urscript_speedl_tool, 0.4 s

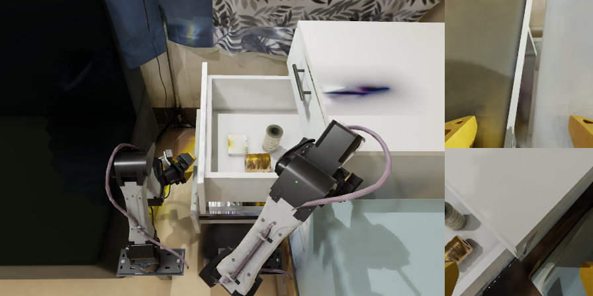R 256 521 293, 51 70 50, 70 -1 -71, 93. L -100 899 508, 74 25 63, 20 -97 15, 71. Camera 1164, 2 84 55, 100 -2 0

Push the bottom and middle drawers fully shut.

speedl(in_tool([0.000, 0.000, 0.000, 0.00, 0.00, 0.00]), a=5) # right
rq_move(1) # right
speedl(in_tool([-0.039, 0.013, 0.025, -0.03, -0.16, 0.04]), a=5) # left
rq_move(66) # left
